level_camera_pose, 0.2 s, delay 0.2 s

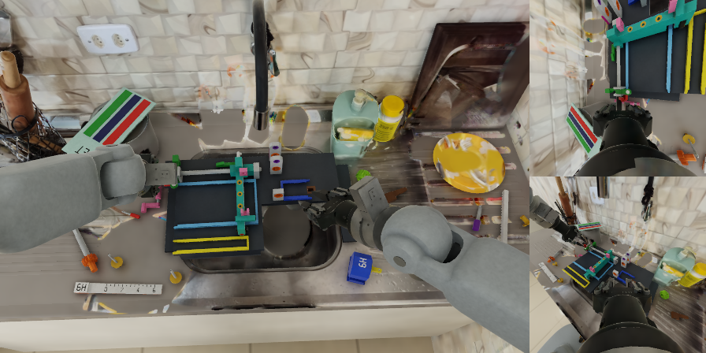R 90 774 373, -44 69 57, 80 0 60, 35. L -249 849 467, 0 88 48, 4 48 -88, 24. Camera 952, 0 88 48, 100 0 0
R523694343456569557580500560035 L438712367500588548504548412024

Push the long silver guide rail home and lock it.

R523694343456569557580500560034 L437712367499588547505547412023
